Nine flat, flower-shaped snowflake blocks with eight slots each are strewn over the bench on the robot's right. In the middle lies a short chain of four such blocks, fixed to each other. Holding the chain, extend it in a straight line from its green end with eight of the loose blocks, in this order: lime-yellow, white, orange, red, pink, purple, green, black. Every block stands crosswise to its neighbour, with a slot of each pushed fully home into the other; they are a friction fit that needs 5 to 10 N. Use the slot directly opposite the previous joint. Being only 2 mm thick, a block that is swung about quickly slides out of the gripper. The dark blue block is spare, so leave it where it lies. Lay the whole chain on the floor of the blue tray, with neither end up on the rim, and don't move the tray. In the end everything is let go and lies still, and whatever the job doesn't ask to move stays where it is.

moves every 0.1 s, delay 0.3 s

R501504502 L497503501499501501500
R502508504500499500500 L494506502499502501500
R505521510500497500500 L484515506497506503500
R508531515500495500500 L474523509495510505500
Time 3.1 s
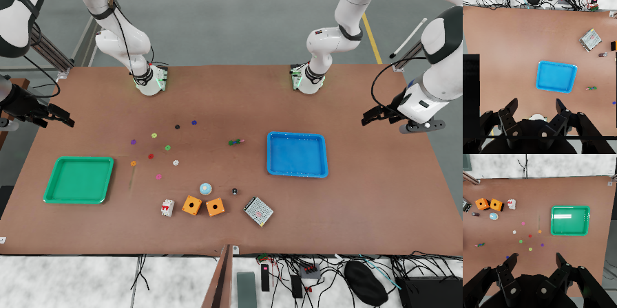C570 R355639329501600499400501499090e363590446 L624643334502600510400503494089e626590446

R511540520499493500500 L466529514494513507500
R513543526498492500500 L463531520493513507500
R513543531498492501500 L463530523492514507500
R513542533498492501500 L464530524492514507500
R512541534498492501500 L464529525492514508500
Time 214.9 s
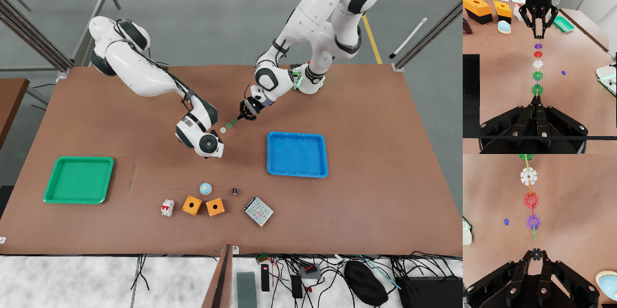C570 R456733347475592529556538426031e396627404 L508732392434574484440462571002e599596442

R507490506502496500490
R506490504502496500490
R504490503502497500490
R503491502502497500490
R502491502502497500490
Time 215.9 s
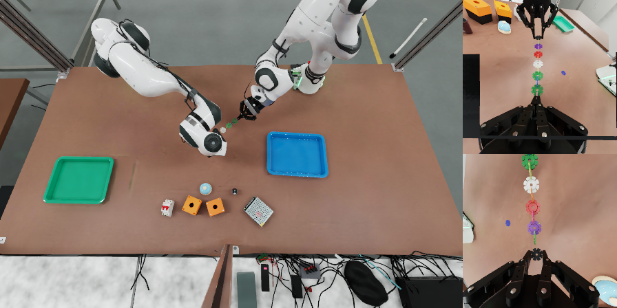C570 R459732348474592529558539429031e398628404 L508732392434574484440462571002e599596442

hold
hold
hold
hold
hold
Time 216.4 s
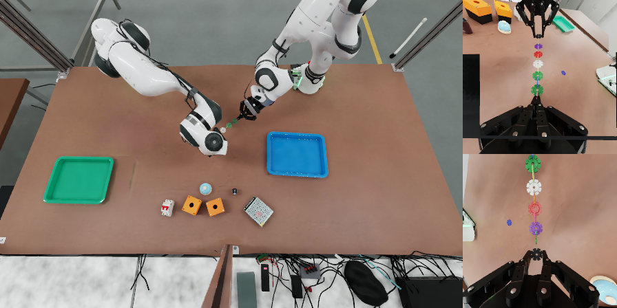C570 R459730348474592529560539430031e398628404 L508732392434574484440462571002e599596442

hold
R501500501e500500500
R503501504e501500501
R504502505e501500501
R503502504e501500501
R501502503
R500502502
R500502501
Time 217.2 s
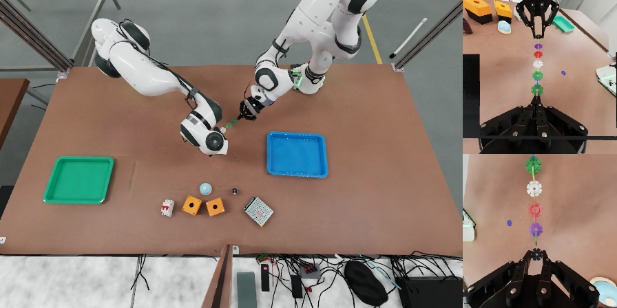C570 R460730348474592529560539430031e398628404 L508732392434574484440462571002e599596442

R499502501
R499502501
R500502501
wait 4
Re499499500
R499501501e499499500
Re499499500
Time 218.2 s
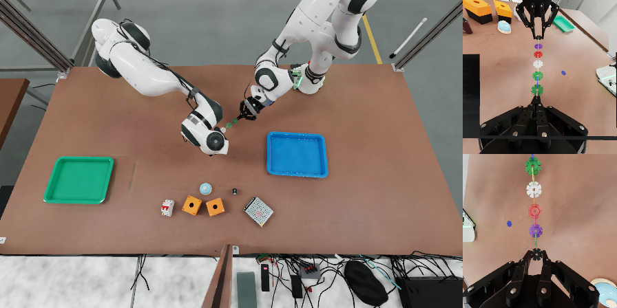C570 R460731349473592529560539430031e398628404 L508732392434574484440462571002e599596442

Re499499500
hold
hold
R499498500
R499498500
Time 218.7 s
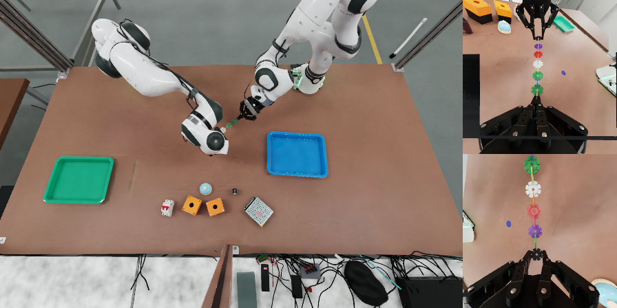C570 R460732349473592529559539430031e398628404 L508732392434574484440462571002e599596442

R499498500
hold
hold
hold
hold
hold
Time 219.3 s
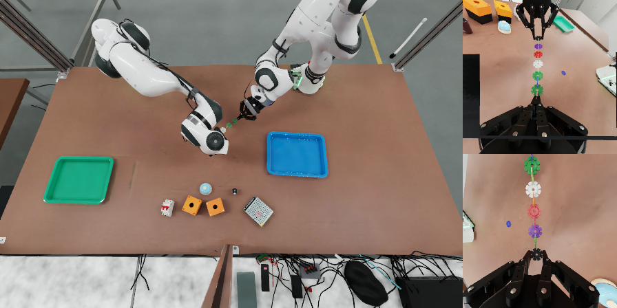C570 R460731349474592529560539430031e398628404 L508732392434574484440462571002e599596442

R500499501
R501499502
R502500502
R503500503
R504500503
R504500503
R504500503
R504501502
R504501502
R503501501
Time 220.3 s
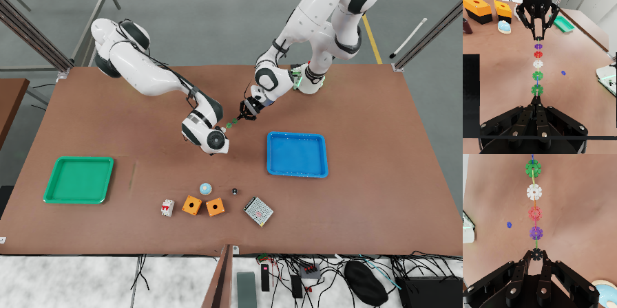C570 R461731350474592529560539430031e398628404 L508732392434574484440462571002e599596442

R503501501
R502501500
R502501500
R502501500
hold
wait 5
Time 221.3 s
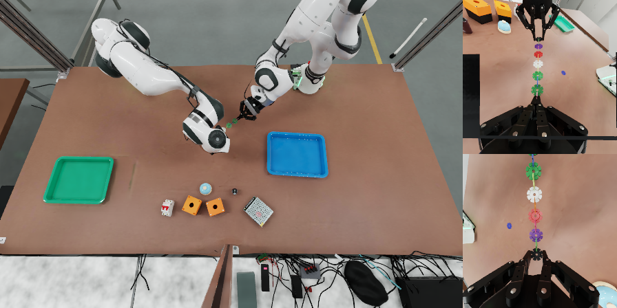C570 R462731351474592529560539430031e399628404 L508732392434574484440462571002e599596442

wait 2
R501499500
R502499500
R503500501
R504500502
R505500503
R506500504
R507500505
R508500505
R508500505
R508500506
R508500505
R508500505
R508500505
R508500505
R508500505 L498499500
R507500505 L498498499
R506500504 L497498499
R504500503 L497497499
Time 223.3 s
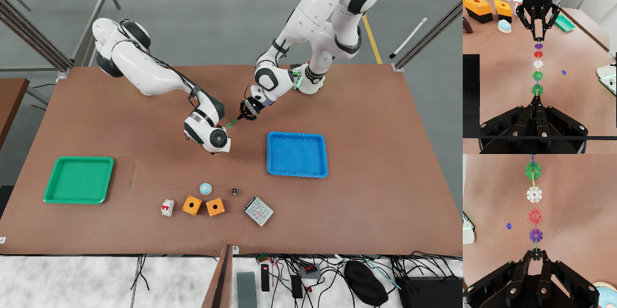C570 R463732351473592528559539430031e399628404 L509732392435574484440462571002e599596442

R504500502 L497497498
R504500502 L497497498
R504501502 L497497498
R503501503 L497497498
R503501503 L497497498
R503501503 L497497498
R503501503 L497497498
R503501503 L497497498
R503501503 L497497498
R503501503 L497497498
R502501502 L497497498
R502501502502500499514 L497497498
R502501502502500499507 L497497498
R502501502502500499515 L497497498
R501501501501500500509 L498498499
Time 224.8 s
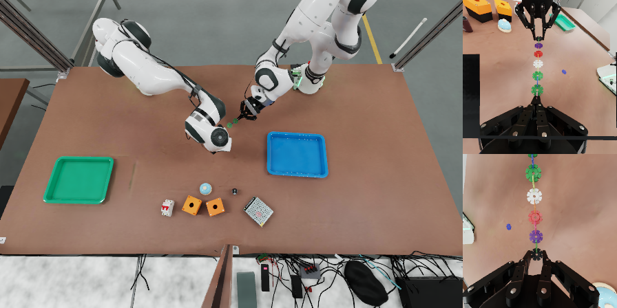C570 R464731352473592528560539430031e400628405 L509733393435575485440462571002e599596442

R494502496500501501507 L505504502
R491502493 L508506504
R491501493 L508506504
R492500494 L508506504
R494499497 L507505504
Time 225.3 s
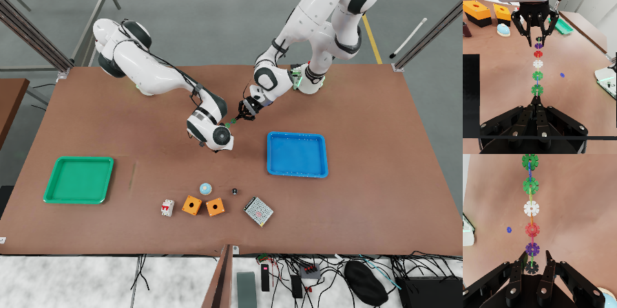C570 R466731354474592529560539430045e400628405 L506730391433573484441462571002e599596442

R495499499 L505504503
R498499500 L503502501
R499499501
hold
hold
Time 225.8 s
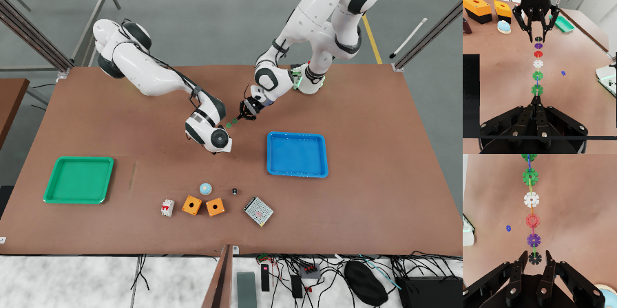C570 R464732352474592529559539429045e400629404 L508732392434574485440462571002e599596442

R496498497
R492497494
R482494485
R472491477
R467481473
R466471472
R469466476
R474461480
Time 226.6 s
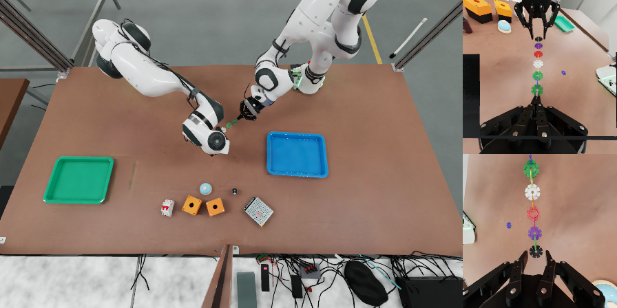C570 R460731348474592530558540429045e398629404 L509732392434574485440462571002e599596442

R476459483
R482466487 L502499499
R486474490 L505499498
R491485494 L513500496
R494493497 L521500494499501500498
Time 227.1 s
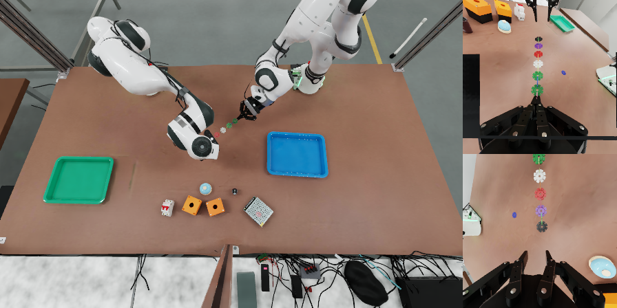C570 R450719340474592530558540429045e394626403 L509732392435574485440462571002e599596442

R495498499 L533501492
R496499499 L541500492499502501498
R496499499 L547498492499502501498
R497498500 L550496493499502501498
R498498500 L545494496499502502498
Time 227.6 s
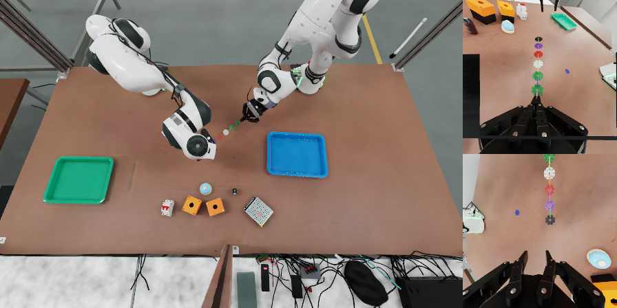C570 R448714338474592529559539429045e393625404 L514734389436575484440464572002e600596441

R498498501 L544494496499502502498
R498499501 L544494496499502502498
R498500501 L542495496499502501498
R498501501 L543495495499502502498
R498501502 L544495495499502502498
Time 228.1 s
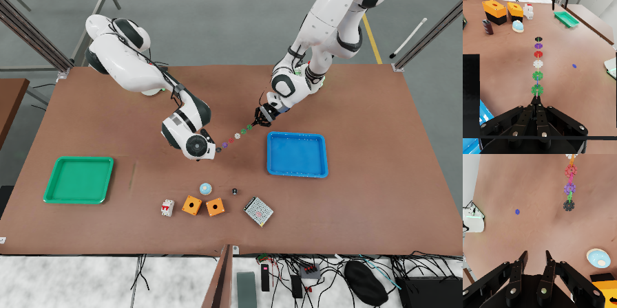C570 R448714338474592529559539430045e393624404 L531736383437576484442467575002e606593443

R498501501 L542495496499502502498
L543495495499502502498
L544495494498503501498
L541495495498503502498
L542495494498503502498
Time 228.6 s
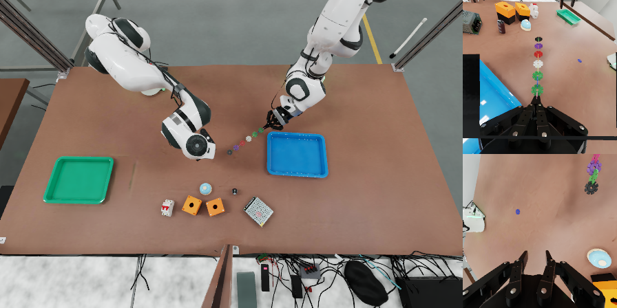C570 R448714338473592529559540430045e393624404 L547737379437577485444469577002e612592444

L543495494498503502498
L541495494497503502498
L541495494497503502498
L542495494497503501498
L539495494497503501498
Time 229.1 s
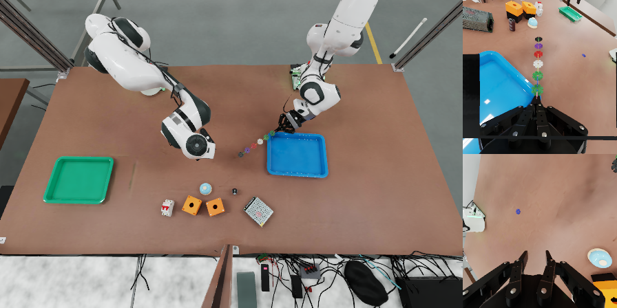C570 R447714338473592529559540430045e393624404 L564738374438577486445470578002e617591444

L540495493496503502498
L541495493496504502498
L539496494497504502498
L541497493497503502498
L541498491497503502498
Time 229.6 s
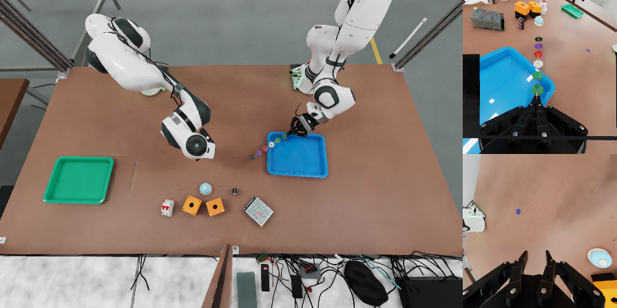C570 R447714338473592529559540430045e393624404 L580739370439578486447473580002e621591443

L538498490497503501498
L539499488497504501498
L540501486497504501498
L536502486497504502498
L534505487498503502498
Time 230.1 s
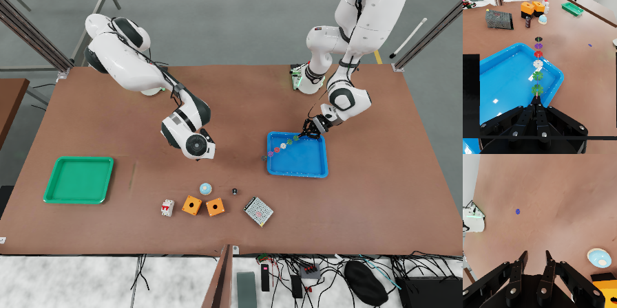C570 R447714338473592529559539430045e393624404 L596739367439578486449476583002e625591442

L530507488498503501498
L525507489499503501498
L519506491499503501498
L515505492499503502498
L513505493499503502498
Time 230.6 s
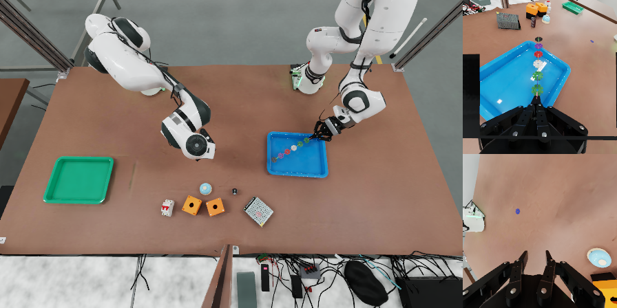C570 R447714338473592529559539430045e393624404 L610738363440578485451478584002e628592440

L511504494499503502498
L511504495499502502498
L510504495
L507503496
L507503496499502502498
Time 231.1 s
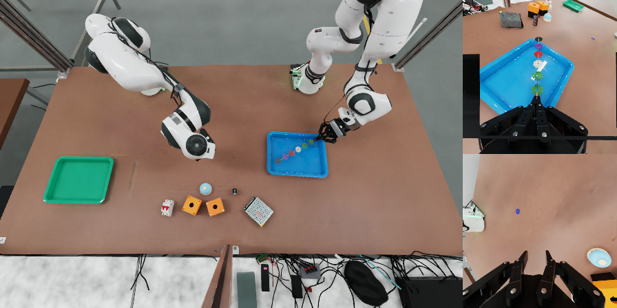C570 R447714338473592529559539430045e393624404 L615739361440579485452479585002e630593438

L507503496499503502498
L506503497499503502498
L504503497
L502503498
L501503498
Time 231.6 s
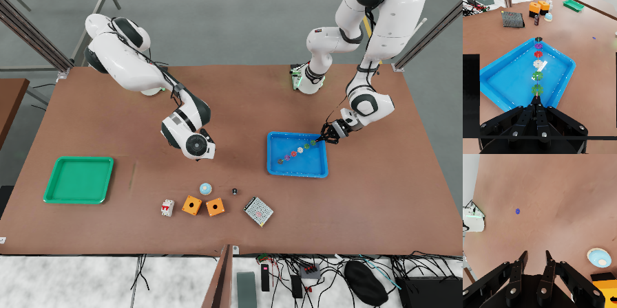C570 R447714338473592529559539430045e393624404 L619739360440579485452480585002e630593437

L501502499
L501502499
L501502498
L501502499
hold
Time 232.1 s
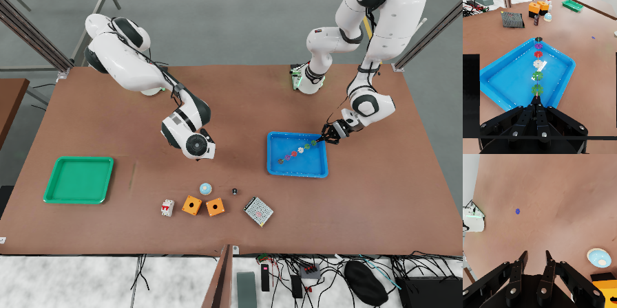C570 R447714338473592529559539430045e393624404 L619739360439578486453480586002e631593436

hold
hold
hold
hold
hold
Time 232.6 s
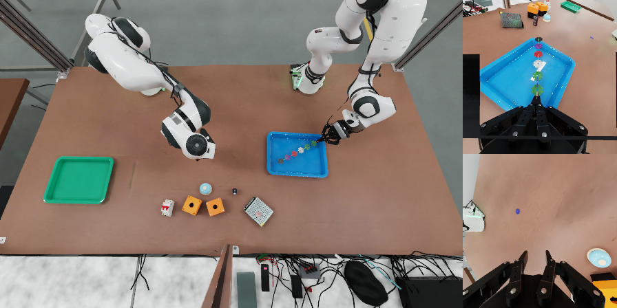C570 R447714338473592529559539430045e393624404 L620740359438578486454479587002e631594434

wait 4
L499501500
L499503500
L498508499500500499498
L497514499
L497520499
L496525498
L497522496
L497522494
L498520492500498498498
L498519492500498498498
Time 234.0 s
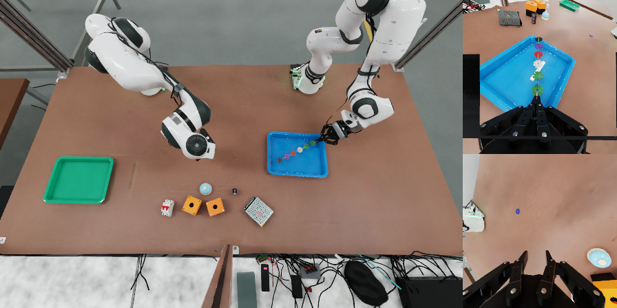C570 R447714338473592529559539430045e393624404 L619743361438577487456479587002e631595432

L498515493500498498498
L499514493500497498498
L499514493499497498498
L499514494499497498498
L499514494499498498498
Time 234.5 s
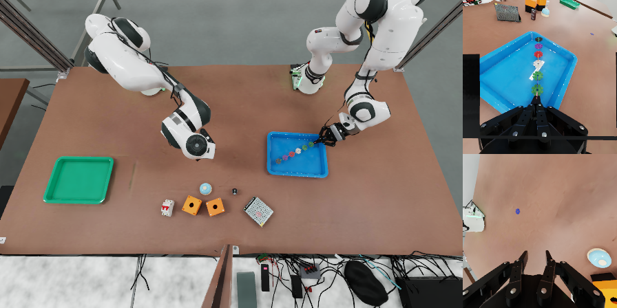C570 R447714338473592529559539430045e393624404 L619748361438578489456478587002e631597427

L499514495
L499513494
L499512494499498498498
L500510494499498498498
L500509494499498498498
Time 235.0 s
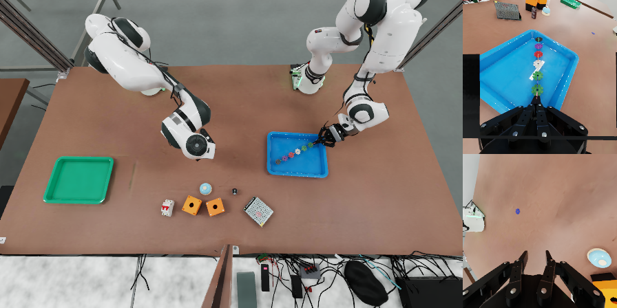C570 R447714338473592529559539430045e393624404 L619750361438577488456478587002e631598425

L500508494499497498498
L500508495499497498498
L499507496
L499505498
L500502499
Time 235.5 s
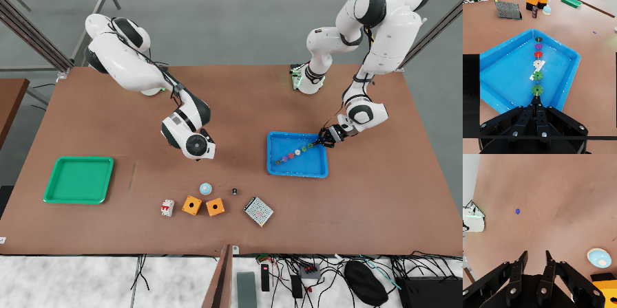C570 R447714338473592529559539430045e393624404 L619751360438578488456478587002e631599424

L501500499
hold
hold
hold
L501500500500500500527
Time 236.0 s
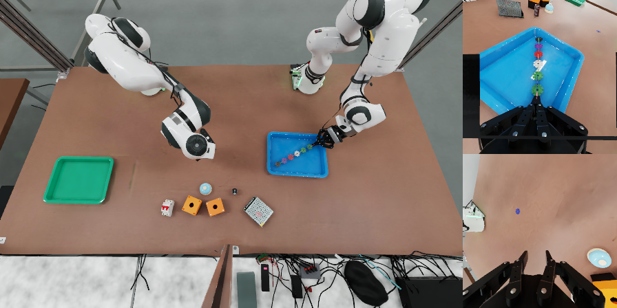C570 R447714338473592529559539430045e393624404 L618753359439578486454479586002e630600423

L501500500500500500527
L501500500500500500527
L500500500500500500516
hold
hold
hold
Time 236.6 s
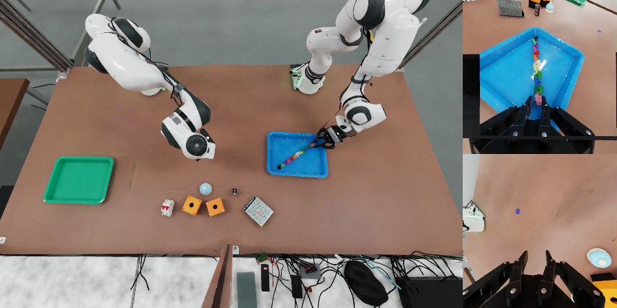C570 R447714338473592529559539430045e393624404 L619753359440579486453479586027e630600423

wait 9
L503495501
L505491502
L511481503
L517470505
L520453506
L520437508
L512429510
L505428513
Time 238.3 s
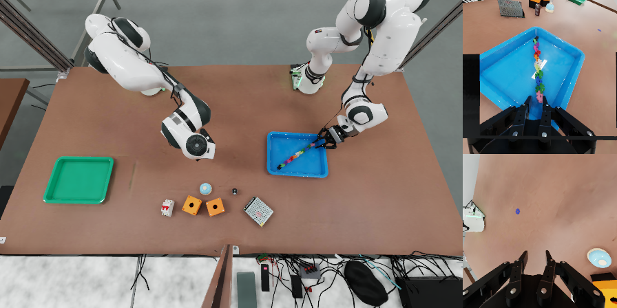C570 R447714338473592529559539430045e393624404 L621751358441579486454480586029e631599425

L499442515
L496456517
L496473517
L497485517503500501500
L499491515503501501500
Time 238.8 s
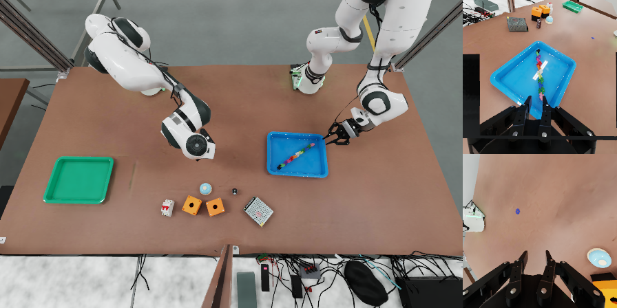C570 R447714338473592529559539430045e393624404 L626733356441579485453481587029e632592439

L499493514503501501500
L500492513503501501500
L500492513503501501500
L500492510
L500492507
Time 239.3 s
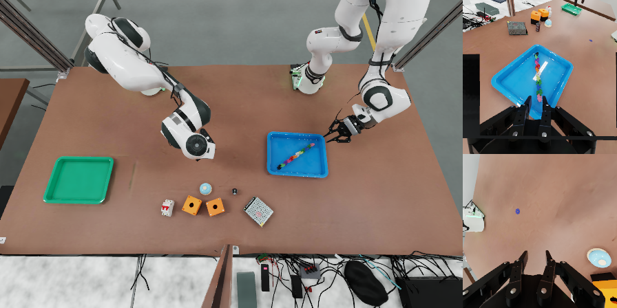C570 R447714338473592529559539430045e393624404 L625728357440579484453482587029e632591445

L499494504
L499497502
hold
hold
L500503499
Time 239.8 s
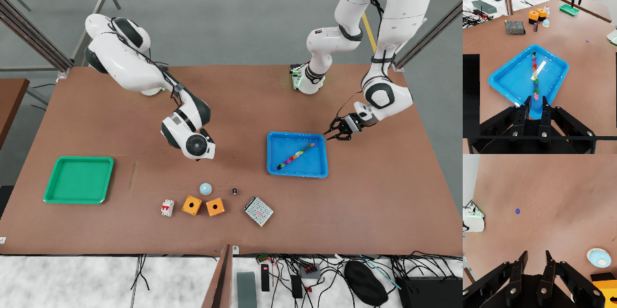C570 R447714338473592529559539430045e393624404 L626726361439578487454479586029e633590448

L500503499
L500503499
L500503498
L500503498
L500503498
L500503498
L500502498
L500502498
L500503498
L500502498
L500502498
L500501498
L500500497
L500500498
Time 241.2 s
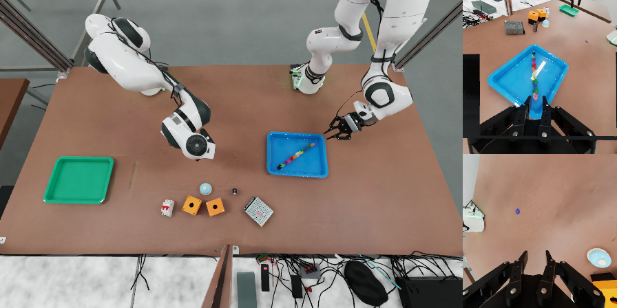C570 R447714338473592529559539430045e393624404 L625726361439578487454479586029e632590448

hold
hold
hold
hold
hold
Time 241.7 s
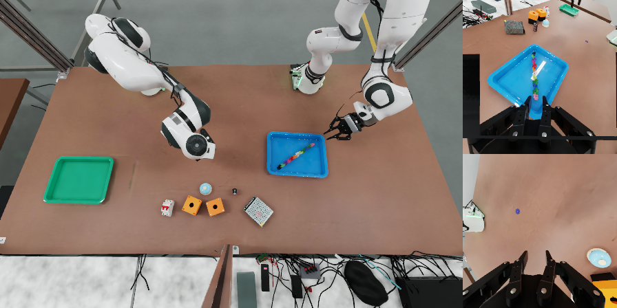C570 R447714338473592529559539430045e393624404 L625726361439578487454479586029e632590448

done
